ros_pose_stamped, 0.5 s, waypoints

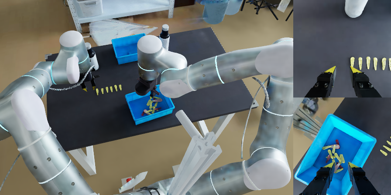R 514 -24 101, 0 0 -100, 82 57 0, 33. L 666 282 57, -1 0 -100, 2 -100 0, 33. Camera -108 146 1091, 52 -13 -85, -25 -97 0
right_pose: {position: {x: 0.5145, y: -0.0242, z: 0.1010}, orientation: {x: 0.466, y: 0.885, z: 0.001, w: 0.001}}
right_gripper: {position: 0.0333}
left_pose: {position: {x: 0.6657, y: 0.2820, z: 0.0574}, orientation: {x: 1.000, y: 0.008, z: -0.004, w: 0.001}}
left_gripper: {position: 0.0331}

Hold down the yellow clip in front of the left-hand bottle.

right_pose: {position: {x: 0.5108, y: -0.0274, z: 0.1017}, orientation: {x: 0.468, y: 0.884, z: 0.000, w: 0.001}}
right_gripper: {position: 0.0337}
left_pose: {position: {x: 0.6674, y: 0.2495, z: 0.0483}, orientation: {x: 1.000, y: 0.000, z: -0.003, w: 0.001}}
left_gripper: {position: 0.0337}
